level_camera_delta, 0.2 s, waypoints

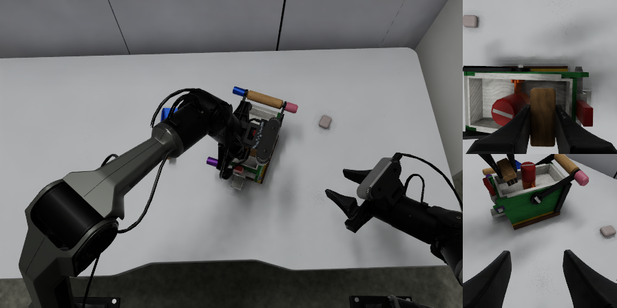R 211 701 239, -63 53 57, 68 0 74, 50. L 24 723 330, 30 95 10, -34 21 -92, 23. Camera 853, -1 92 40, 100 1 0

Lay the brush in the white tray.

R500500501500501500501 L498505502500499500477
